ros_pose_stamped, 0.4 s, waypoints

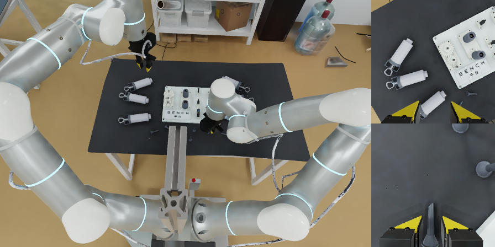R 448 -126 24, 1 1 -100, 75 66 1, 21. L 608 217 309, 0 0 -100, -49 -87 0, 34. Camera -95 20 1034, 49 0 -87, 4 -100 3
right_pose: {position: {x: 0.4485, y: -0.1258, z: 0.0243}, orientation: {x: 0.410, y: 0.912, z: 0.006, w: 0.002}}
right_gripper: {position: 0.0205}
left_pose: {position: {x: 0.6080, y: 0.2175, z: 0.3090}, orientation: {x: 0.967, y: -0.255, z: 0.003, w: 0.002}}
left_gripper: {position: 0.0338}

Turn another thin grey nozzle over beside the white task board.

right_pose: {position: {x: 0.4480, y: -0.1280, z: 0.0145}, orientation: {x: 0.411, y: 0.912, z: 0.002, w: 0.000}}
right_gripper: {position: 0.0000}
left_gripper: {position: 0.0345}
